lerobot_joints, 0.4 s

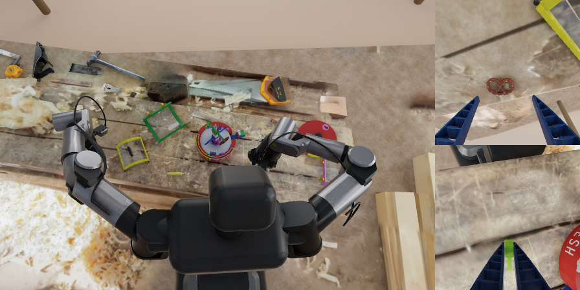R joints -64 -71 68 -117 87 -70 -10, 269 -155 55, -18 23 -96, 37 92 14, 12. L joints -77 72 -103 -43 -66 -76 -45, 333 562 58, -22 13 -97, -49 -87 0, 76. Camera -14 33 1271, 30 -2 -95, -5 -100 1
{"right_j1.pos": -63.6, "right_j2.pos": -71.3, "right_j3.pos": 68.3, "right_j4.pos": -117.2, "right_j5.pos": 87.3, "right_j6.pos": -70.5, "right_j7.pos": -10.4, "right_grip.pos": 12, "left_j1.pos": -76.7, "left_j2.pos": 72.3, "left_j3.pos": -103.5, "left_j4.pos": -43.5, "left_j5.pos": -65.6, "left_j6.pos": -75.9, "left_j7.pos": -44.8, "left_grip.pos": 75}

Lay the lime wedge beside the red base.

{"right_j1.pos": -77.2, "right_j2.pos": -47.9, "right_j3.pos": 80.1, "right_j4.pos": -110.9, "right_j5.pos": 94.0, "right_j6.pos": -71.8, "right_j7.pos": 12.2, "right_grip.pos": 0, "left_j1.pos": -76.7, "left_j2.pos": 72.3, "left_j3.pos": -103.5, "left_j4.pos": -43.5, "left_j5.pos": -65.6, "left_j6.pos": -75.9, "left_j7.pos": -44.8, "left_grip.pos": 75}
